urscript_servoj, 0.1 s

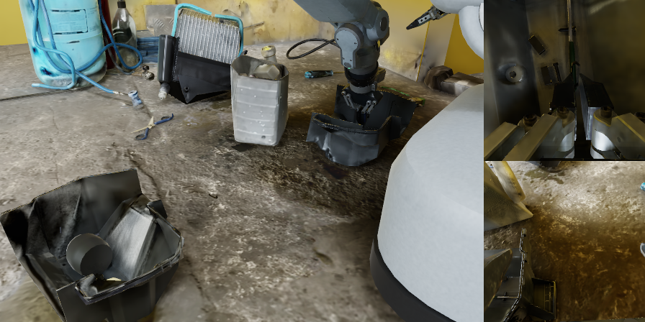R joints -129 58 68 112 39 -7 -25, 260 -460 287, 79 13 -61, 15 -99 -2, 101. L joints 6 -92 92 -77 -66 33 -12, 256 -227 83, 6 -41 -91, -100 -1 -6, 5. Camera -142 735 527, 55 -68 -48, -77 -64 0
servoj([-2.2601, 1.0062, 1.1862, 1.9472, 0.6740, -0.1164, -0.4414]) # right
rq_move(0) # right
servoj([0.1003, -1.5978, 1.6085, -1.3513, -1.1573, 0.5680, -0.2087]) # left
rq_move(241) # left

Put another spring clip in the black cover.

servoj([0.1669, -1.5980, 1.5659, -1.2805, -1.0663, 0.5762, -0.1623]) # left
rq_move(255) # left
